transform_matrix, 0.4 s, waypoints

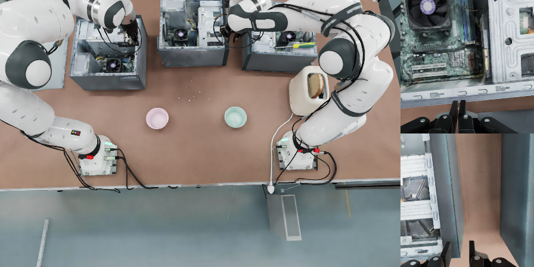R 514 -188 196, 1 0 -100, -7 -100 0, 26. L 504 297 197, 3 2 -100, 100 -10 2, 6. Camera -237 2 1144, 26 -2 -97, -3 -100 1
right matrix: 0.998 -0.069 0.006 0.514 -0.069 -0.998 0.003 -0.188 0.006 -0.004 -1.000 0.196; gripper: 0.026
left matrix: 0.096 0.995 0.025 0.504 0.995 -0.096 0.021 0.297 0.023 0.023 -0.999 0.197; gripper: 0.006

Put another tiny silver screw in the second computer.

right matrix: 0.996 -0.086 0.017 0.432 -0.086 -0.996 -0.003 -0.127 0.017 0.001 -1.000 0.175
left matrix: 0.062 0.998 -0.001 0.550 0.998 -0.062 -0.002 0.340 -0.002 -0.001 -1.000 0.200; gripper: 0.000
